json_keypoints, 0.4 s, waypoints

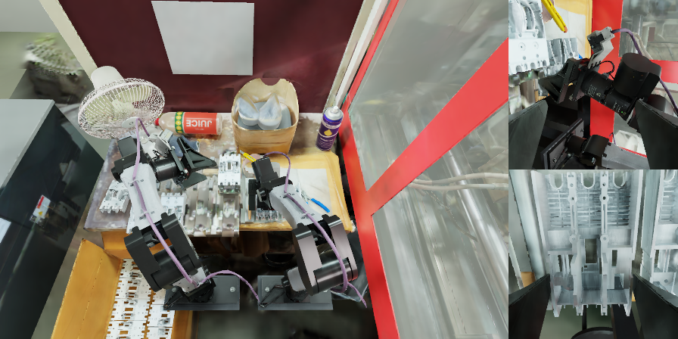R 265 -58 39, 35 -1 -94, 0 -100 1, 80. L 302 131 229, 52 -77 -36, 2 -41 91, 87. Camera -81 9 921, 49 -2 -87, 0 -100 2
{"right": {"points": [222.7, -57.3, 151.3, 265.1, -8.4, 38.6, 264.9, -108.1, 39.4]}, "left": {"points": [240.0, 223.4, 272.9, 303.7, 108.7, 278.0, 301.1, 152.6, 180.7]}}

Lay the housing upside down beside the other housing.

{"right": {"points": [225.9, -56.3, 205.0, 268.7, -6.7, 92.8, 268.4, -106.1, 92.8]}, "left": {"points": [240.0, 223.4, 272.8, 303.6, 108.6, 277.9, 301.2, 152.7, 180.6]}}
